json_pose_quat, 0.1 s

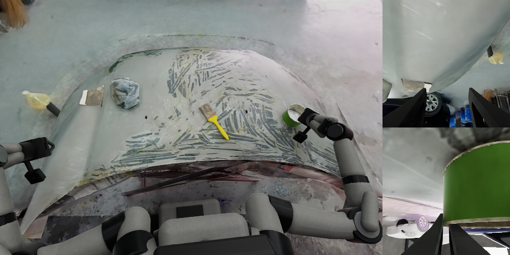R 474 -562 1009, 52 -37 -77, 64 77 6, 6. L 395 537 1088, 44 2 -90, -19 98 -6, 47. Base. Camera 97 38 1797, 43 -7 -90, -10 -99 3
{"right": {"position": [0.474, -0.562, 1.009], "rotation": [0.328, 0.331, 0.881, -0.087], "gripper": 0.006}, "left": {"position": [0.395, 0.537, 1.088], "rotation": [0.228, -0.098, 0.969, -0.010], "gripper": 0.047}, "base": [0.000, 0.000, 0.000]}

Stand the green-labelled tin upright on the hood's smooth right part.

{"right": {"position": [0.475, -0.562, 1.007], "rotation": [0.331, 0.330, 0.880, -0.087], "gripper": 0.000}, "left": {"position": [0.392, 0.555, 1.084], "rotation": [0.222, -0.117, 0.968, -0.006], "gripper": 0.048}}
